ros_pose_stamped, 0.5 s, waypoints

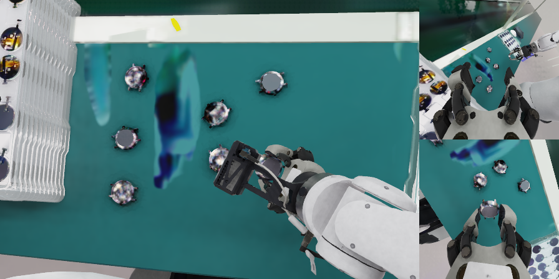R 271 -131 118, 32 50 -80, 91 -40 11, 41. L 353 249 308, 41 -82 -39, -67 -57 48, 66. Camera 199 -178 859, 15 20 -97, 8 -98 -19
right_pose: {position: {x: 0.2711, y: -0.1310, z: 0.1177}, orientation: {x: -0.787, y: -0.532, z: -0.288, w: 0.123}}
right_gripper: {position: 0.0414}
left_pose: {position: {x: 0.3531, y: 0.2485, z: 0.3083}, orientation: {x: 0.803, y: -0.227, z: 0.373, w: 0.407}}
left_gripper: {position: 0.0663}

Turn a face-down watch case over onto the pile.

right_pose: {position: {x: 0.3032, y: -0.0959, z: 0.1963}, orientation: {x: -0.643, y: -0.524, z: -0.514, w: 0.218}}
right_gripper: {position: 0.0000}
left_pose: {position: {x: 0.3517, y: 0.0898, z: 0.2724}, orientation: {x: 0.740, y: -0.259, z: 0.152, w: 0.602}}
left_gripper: {position: 0.0660}
